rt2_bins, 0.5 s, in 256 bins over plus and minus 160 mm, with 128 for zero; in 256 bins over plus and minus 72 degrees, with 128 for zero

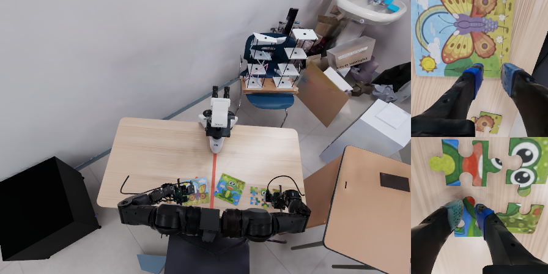R 176 -350 18, 2 18 -98, 100 -5 1, 16. L 167 134 74, 9 -41 -91, -97 -23 1, 19. Camera -101 25 1319, 46 3 -89, 7 -100 1

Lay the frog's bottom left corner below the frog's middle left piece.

0 131 140 142 128 128 119 197 128 128 128 128 128 128 200
